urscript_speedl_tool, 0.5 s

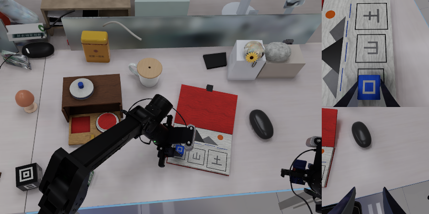R 431 695 233, 10 77 64, 99 0 -15, 39. L 113 833 322, 62 77 -12, -19 0 -98, 28. Camera 865, 6 86 50, 100 -7 0

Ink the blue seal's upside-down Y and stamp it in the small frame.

speedl(in_tool([0.000, 0.000, 0.000, 0.00, 0.00, 0.00]), a=5) # right
rq_move(138) # right
speedl(in_tool([-0.013, 0.010, -0.087, -0.01, 0.01, 0.01]), a=5) # left
rq_move(255) # left
